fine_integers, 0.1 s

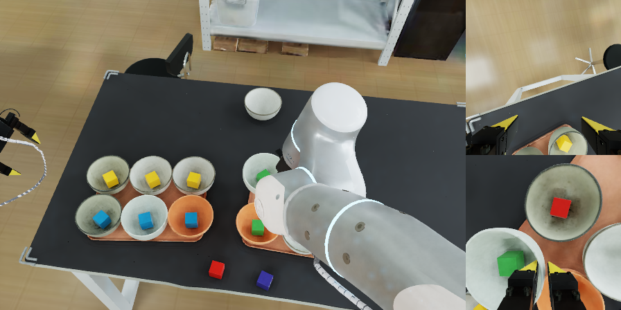R 594 -65 98, 19 16 -97, -75 -62 -25, 9. L 562 553 174, 25 -7 -97, 93 -25 26, 84. Camera 89 -15 940, 57 7 -82, 13 -99 0
59370,-6548,9833,-26353,12386,-1545,853,56171,55313,17363,23234,17767,2322,8377

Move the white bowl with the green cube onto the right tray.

59536,-6525,9196,-26315,12377,-1591,0,56164,55313,17335,23237,17753,2311,8418
